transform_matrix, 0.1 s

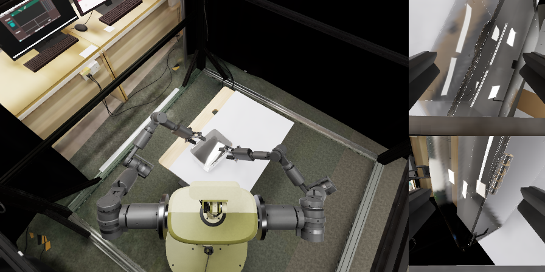R 422 -89 102, 29 74 -60, -22 -56 -80, 78. L 502 49 97, -12 -74 -66, -10 -65 75, 78. Camera -118 39 1387, 46 -1 -89, 1 -100 1
right matrix: 0.931 -0.219 0.293 0.422 -0.365 -0.559 0.744 -0.089 0.001 -0.799 -0.601 0.102; gripper: 0.078
left matrix: 0.988 -0.096 -0.117 0.502 -0.151 -0.655 -0.740 0.049 -0.005 0.749 -0.662 0.097; gripper: 0.078

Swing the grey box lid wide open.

right matrix: 0.931 -0.218 0.294 0.422 -0.366 -0.562 0.742 -0.090 0.003 -0.798 -0.602 0.102
left matrix: 0.989 -0.089 -0.118 0.503 -0.147 -0.653 -0.743 0.050 -0.011 0.753 -0.658 0.097
